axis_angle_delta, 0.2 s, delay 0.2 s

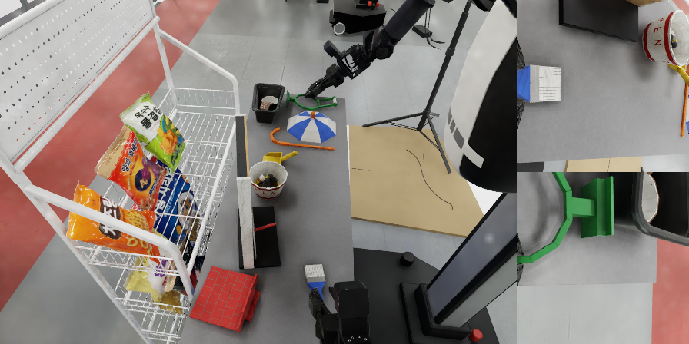R 385 -615 15, 72 2 -69, 3 -100 0, 6. L 334 265 73, 14 -80 -58, -98 -17 0, 30. Camera 433 588 763, 9 -69 -71, -99 -13 -1

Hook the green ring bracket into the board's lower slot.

right position: 0.0 0.2 1.1; rotation: 0.41 0.69 0.60 0.2; gripper: 0.0
left position: 0.0 -1.2 0.2; rotation: 0.04 -1.00 -0.09 3.3; gripper: 3.0
